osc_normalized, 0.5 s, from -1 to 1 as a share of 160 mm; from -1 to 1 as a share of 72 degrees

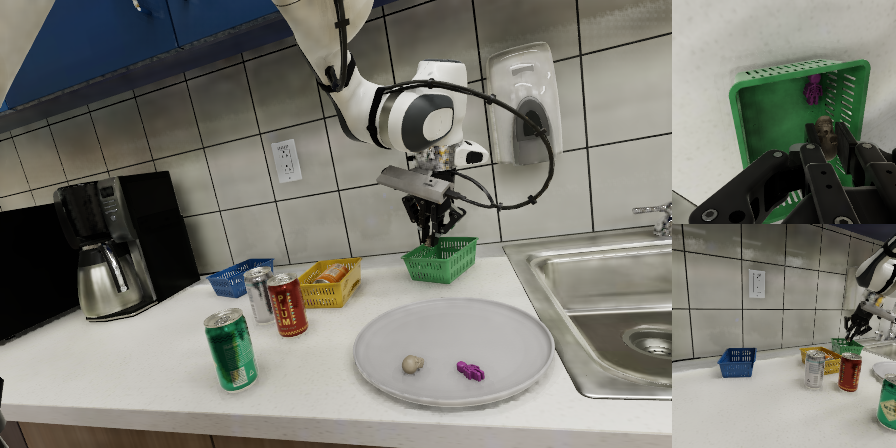R 707 -191 88, 29 22 -93, 44 83 33, 19. Camera -39 -269 287, 92 34 -17, 31 -93 -20

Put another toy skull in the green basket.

[0.007, 0.001, -0.019, 0.004, 0.000, 0.004, 0.99]
